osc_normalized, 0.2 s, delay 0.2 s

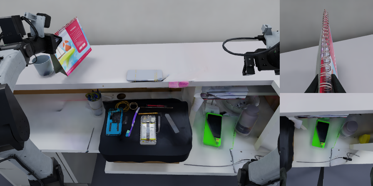R 272 -356 485, 50 -2 -87, -1 -100 1, 98. L 443 354 521, 92 -29 -27, -29 -96 2, 13. Camera -253 -3 872, 74 5 -67, 4 -100 -3

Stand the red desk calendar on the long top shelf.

[0.000, 0.000, 0.000, 0.000, 0.000, 0.000, -1.00, 0.083, -0.023, -0.046, 0.001, 0.010, -0.012, 1.00]
